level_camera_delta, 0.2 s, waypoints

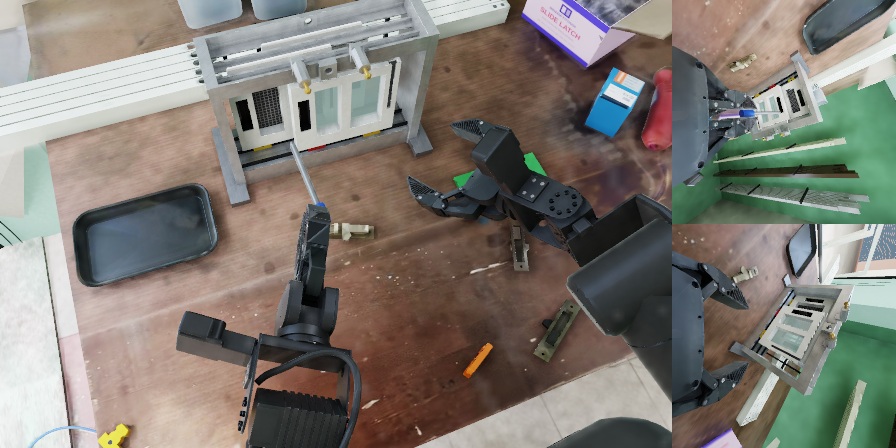R 140 654 451, -55 46 70, 64 -31 71, 95. L -26 580 299, 5 18 98, 28 -95 16, 16. Camera 783, 0 89 45, 100 0 0

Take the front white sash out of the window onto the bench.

R487497495504507509499 L479513486494499510484
